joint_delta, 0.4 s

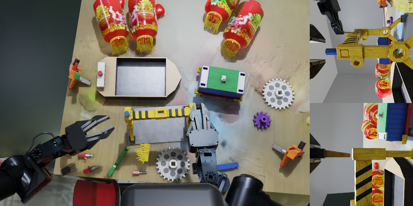R joints 11 -44 46 -140 150 -14 59, 352 -107 278, 97 6 -24, -6 100 1, 16. L joints -23 68 -86 -94 -133 54 16, 320 164 225, 44 -90 1, 90 44 1, 29. Camera 155 20 1162, 24 0 -97, 0 -100 0

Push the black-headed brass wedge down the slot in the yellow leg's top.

R501503504512506509495484 L500500500500500500500502
